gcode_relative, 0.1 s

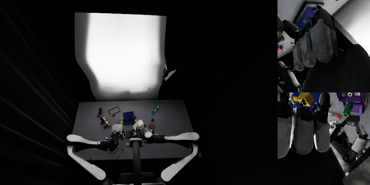R 362 -68 110, -12 7 -99, -90 -44 8, 89, tips 25 135 75, 30 18 84, 25 75 10, 40 75 -2, 55 74 -17. L 367 98 60, 8 -71 -70, 99 13 -1, 32, tips 34 -102 70, 35 -43 73, 16 -73 11, 30 -72 -4, 44 -72 -18. Camera -43 -9 1192, 62 -3 -79, -2 -100 3

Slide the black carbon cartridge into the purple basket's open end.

T1 G91 G1 X0.0 Y0.0 Z0.0 A0.0 B0.0 C0.0 S95.0
T2 G91 G1 X0.9 Y-2.8 Z0.2 A0.1 B0.1 C0.1 S0.0
